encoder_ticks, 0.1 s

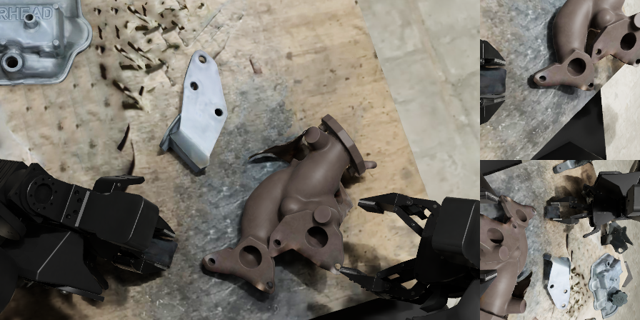R joints 25 -45 32 -141 -4 43 25, 218 -37 146, 26 70 -67, 94 -34 0, 67. L joints 15 41 -19 -93 -15 -16 -73, 223 178 28, -21 -66 -72, -95 31 0, 32. Camera 151 180 851, 21 -13 -97, -3 -99 12
2327,1541,2414,446,2005,2537,2330,67,2221,2514,1827,994,1880,1871,1222,32

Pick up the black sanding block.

2327,1541,2414,446,2005,2537,2330,66,2215,2511,1821,1006,1879,1863,1222,0
